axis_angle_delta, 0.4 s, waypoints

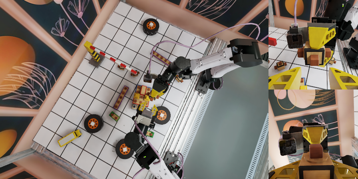R 265 -3 251, 17 98 9, -16 12 -98, 31. L 262 47 257, 9 -99 -14, -98 -11 14, 31. Camera 302 123 924, 8 -16 -98, -89 -46 0

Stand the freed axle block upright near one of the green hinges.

right rotation: 0.14 -0.97 0.21 0.5; gripper: 1.8
left position: 0.3 -2.1 -0.1; rotation: -0.24 0.49 0.84 1.3; gripper: 3.2
